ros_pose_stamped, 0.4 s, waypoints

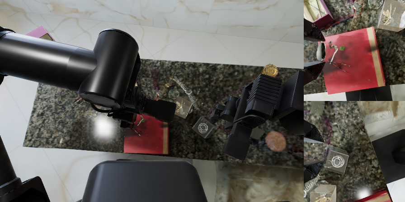R 277 -234 107, 0 0 -100, 34 94 0, 37. L 276 64 95, 1 0 -100, -99 16 -1, 41. Camera 143 -13 742, 29 2 -96, 7 -100 0
right_pose: {position: {x: 0.2766, y: -0.2335, z: 0.1068}, orientation: {x: -0.174, y: -0.985, z: -0.002, w: 0.003}}
right_gripper: {position: 0.0368}
left_pose: {position: {x: 0.2755, y: 0.0644, z: 0.0946}, orientation: {x: -0.648, y: 0.761, z: -0.005, w: 0.004}}
left_gripper: {position: 0.0413}

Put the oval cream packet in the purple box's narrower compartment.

right_pose: {position: {x: 0.2765, y: -0.2334, z: 0.1068}, orientation: {x: -0.174, y: -0.985, z: -0.002, w: 0.003}}
right_gripper: {position: 0.0367}
left_pose: {position: {x: 0.3798, y: 0.1257, z: 0.0819}, orientation: {x: -0.806, y: 0.588, z: -0.040, w: 0.058}}
left_gripper: {position: 0.0000}
